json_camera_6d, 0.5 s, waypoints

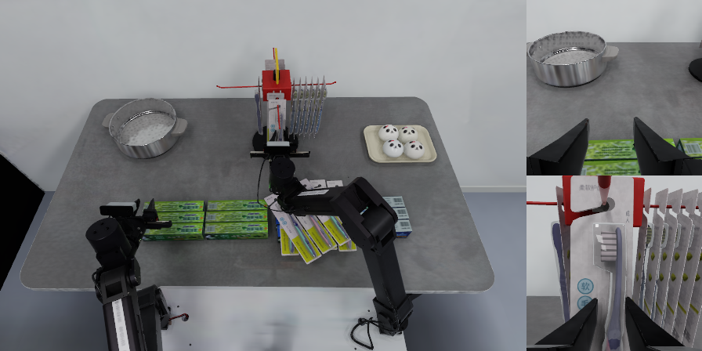R 50 -126 959, 3 -86 51, 100 1 -4, 20. L -303 71 816, 3 -58 81, 100 0 -3, 33. Camera 918, -2 -56 -83
{"right": {"position": [0.050, -0.126, 0.959], "rotation": [-0.028, -0.512, -0.859, 0.999, 0.009, -0.038], "gripper": 0.020}, "left": {"position": [-0.303, 0.071, 0.816], "rotation": [-0.016, -0.811, -0.585, 1.000, 0.002, -0.029], "gripper": 0.033}}

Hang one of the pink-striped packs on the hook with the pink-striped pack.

{"right": {"position": [0.046, -0.139, 0.971], "rotation": [-0.031, -0.408, -0.912, 0.999, -0.001, -0.034], "gripper": 0.000}, "left": {"position": [-0.303, 0.071, 0.816], "rotation": [-0.015, -0.810, -0.586, 1.000, 0.002, -0.030], "gripper": 0.034}}
